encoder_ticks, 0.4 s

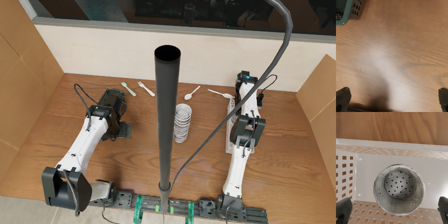R joints -6 145 141 -81 19 84, 493 -375 112, 5 -34 -94, -100 5 -7, 91. L joints -5 75 66 -72 -3 -17, 239 244 177, 15 5 -99, 23 -97 -1, 92. Camera -112 -8 930, 56 4 -83, 9 -100 2
1980,3699,3657,1130,2261,3008,91,1994,2896,2797,1225,2014,1860,92

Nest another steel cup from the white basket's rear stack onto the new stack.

1979,3772,3679,1128,2253,2981,92,1994,2896,2797,1225,2014,1860,92
